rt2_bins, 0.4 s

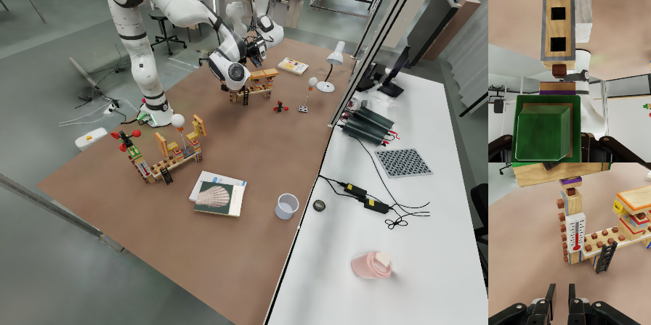R 376 -284 199, -37 61 -70, 86 52 0, 19. L 276 -153 289, -61 -71 -35, 75 -66 2, 32. Camera 865 -1173 860, -23 55 -80, 89 46 6

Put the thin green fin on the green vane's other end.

0 128 128 127 128 128 128 202 129 128 126 127 130 134 254
